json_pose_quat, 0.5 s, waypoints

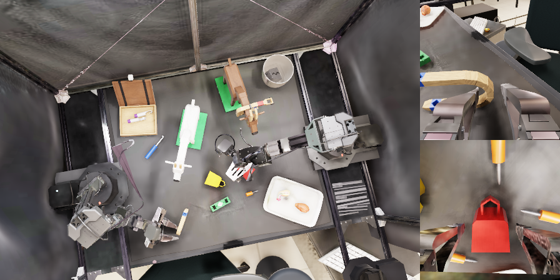R -33 -101 26, -13 -8 -99, 61 -79 -1, 71. L -227 210 33, -46 -77 -43, -85 53 -4, 27. Camera -89 61 1346, 15 -4 -99, -19 -98 1
{"right": {"position": [-0.033, -0.101, 0.026], "rotation": [0.019, 0.944, 0.320, -0.077], "gripper": 0.071}, "left": {"position": [-0.227, 0.210, 0.033], "rotation": [0.456, 0.400, -0.746, 0.274], "gripper": 0.027}}

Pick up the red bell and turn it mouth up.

{"right": {"position": [-0.036, -0.106, 0.023], "rotation": [0.026, 0.942, 0.326, -0.080], "gripper": 0.059}, "left": {"gripper": 0.029}}
